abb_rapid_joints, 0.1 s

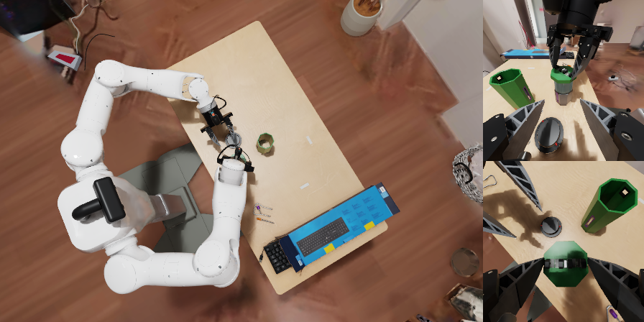R joints 22 -70 -43 -96 124 34 -11, 448 2 133, 22 27 -94, 77 -64 -1, 70. L joints 23 -33 1 -81 -55 -6 -53, 445 106 136, 8 -86 -50, -100 -9 -1, 60. Camera 388 -162 1407, 6 12 -99, 90 -43 0
T_ROB_R: MoveAbsJ [22.3,-69.5,-42.6,-96.2,123.8,34.3,-11.0], vmax, fine, tool0;
T_ROB_R: g_MoveTo 69.9;
T_ROB_L: MoveAbsJ [23.4,-33.0,0.9,-80.7,-54.8,-5.9,-52.7], vmax, fine, tool0;
T_ROB_L: g_MoveTo 60.2;

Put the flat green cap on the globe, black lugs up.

T_ROB_R: g_MoveTo 83.2;
T_ROB_L: g_MoveTo 59.6;
